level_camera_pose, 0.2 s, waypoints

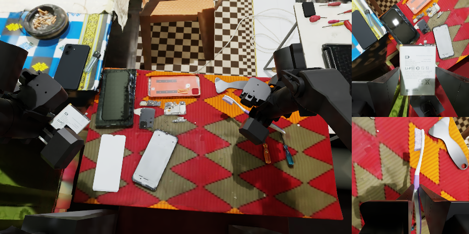R 213 613 229, -20 97 13, 57 1 82, 7. L -233 458 146, 16 96 22, 77 1 -63, 59. Camera 677, 0 94 34, 100 0 0
R553653307480597513557501582007 L442615287516596522577501437059

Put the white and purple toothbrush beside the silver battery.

R553653307479597513558501582000 L443615287516596522578501437049
